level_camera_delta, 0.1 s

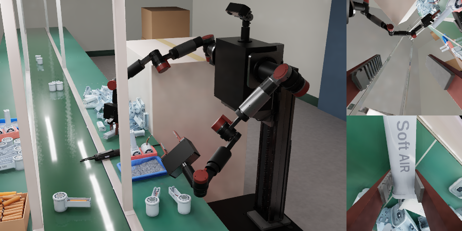R -343 869 2107, -10 99 -6, -83 -5 56, 30. L -17 661 1516, -40 -33 86, -71 70 -7, 70. Camera 903, 0 34 94, 100 0 0

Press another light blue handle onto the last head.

R497491501498491507470 L500500500500500500501
